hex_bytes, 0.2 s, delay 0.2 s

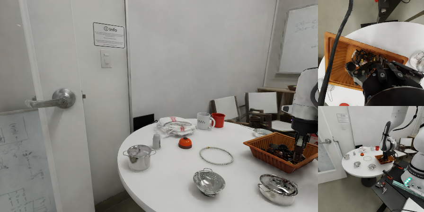R 541 346 556, 1 100 -1, -71 0 -71, 7. Camera 403, 0 25 97, 100 -1 0

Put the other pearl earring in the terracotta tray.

8038047FF800800800FFF
